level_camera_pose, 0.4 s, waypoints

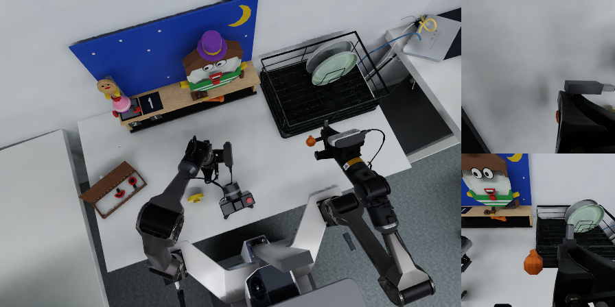R 286 811 299, -28 46 84, 95 -1 32, 14. L -77 1028 255, 7 100 7, 6 6 -100, 11. Camera 1080, 0 96 28, 100 0 0
R571703325472546584595499532014 L481757314507600507506506400011

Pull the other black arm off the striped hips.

R571703325472547584595499532000 L483760312505600501504501400000
